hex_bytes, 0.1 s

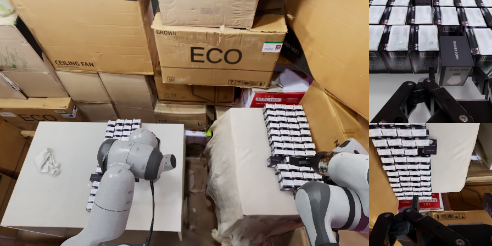R 417 793 303, 2 89 46, -100 0 4, 88. L -333 1352 437, -81 58 3, 4 1 100, 56. Camera 1381, 0 87 49, 100 0 0

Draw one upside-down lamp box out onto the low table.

800800800800800800000800800800800800800A46
